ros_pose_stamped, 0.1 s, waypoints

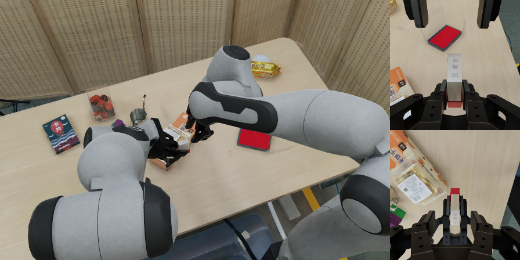R 405 -15 273, 0 34 -94, -100 -3 -1, 45. L 401 26 189, 4 -76 -65, -100 -5 0, 17. Camera -148 153 1219, 50 -16 -85, -31 -95 0
right_pose: {position: {x: 0.4049, y: -0.0152, z: 0.2727}, orientation: {x: -0.709, y: 0.684, z: 0.122, w: 0.124}}
right_gripper: {position: 0.0446}
left_pose: {position: {x: 0.4010, y: 0.0258, z: 0.1890}, orientation: {x: 0.656, y: -0.627, z: 0.305, w: 0.288}}
left_gripper: {position: 0.0171}

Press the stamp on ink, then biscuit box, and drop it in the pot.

right_pose: {position: {x: 0.4050, y: -0.0151, z: 0.2730}, orientation: {x: -0.709, y: 0.684, z: 0.122, w: 0.124}}
right_gripper: {position: 0.0447}
left_pose: {position: {x: 0.4045, y: 0.0258, z: 0.1861}, orientation: {x: 0.651, y: -0.629, z: 0.305, w: 0.294}}
left_gripper: {position: 0.0003}
